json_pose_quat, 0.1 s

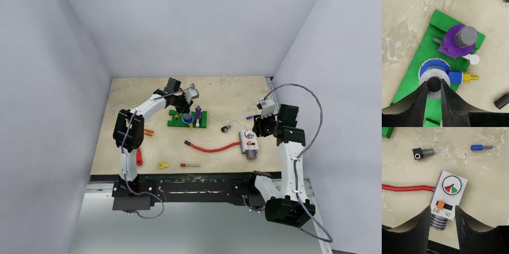R 240 -305 215, 68 24 -70, 35 -94 1, 31. L 420 25 104, 23 -66 -71, -94 -35 2, 19. Camera -163 8 966, 48 0 -88, -1 -100 -1
{"right": {"position": [0.240, -0.305, 0.215], "rotation": [0.066, -0.906, -0.163, -0.385], "gripper": 0.031}, "left": {"position": [0.420, 0.025, 0.104], "rotation": [0.222, 0.761, -0.526, 0.307], "gripper": 0.019}}

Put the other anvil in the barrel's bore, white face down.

{"right": {"position": [0.240, -0.305, 0.216], "rotation": [0.065, -0.906, -0.164, -0.385]}, "left": {"gripper": 0.044}}
